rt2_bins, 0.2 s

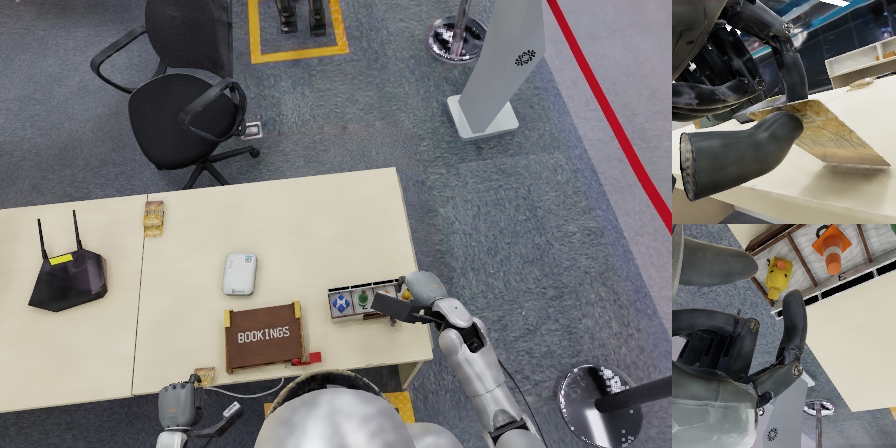R 413 -175 158, -14 31 -94, 91 42 0, 21, tips -44 150 33, -12 171 84, -19 120 31, -40 123 35, -59 115 34. L 261 342 53, 59 3 -81, -80 -6 -59, 1, tips 45 -121 75, 39 -137 114, 16 -111 61, -1 -116 67, -23 -112 66. Camera 35 -6 1305, 46 -1 -89, -6 -100 -2

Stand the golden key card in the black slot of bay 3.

0 128 128 128 128 128 128 155 128 128 128 128 128 128 128 128 128 128 128 128 128 128 128 128 128 150 128 127 128 255 128 128 127 128 128 128 128 128 128 128 128 128 128 128 128
